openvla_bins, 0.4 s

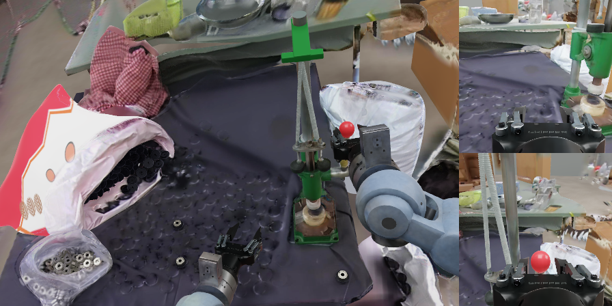R 241 -50 898, 4 -41 91, 98 -15 -11, 42. L 46 181 1069, 34 -44 83, 94 10 -33, 55. Camera 1012, -18 -68 -71

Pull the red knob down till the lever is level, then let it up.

127 128 127 128 128 128 0 128 128 128 128 128 128 137
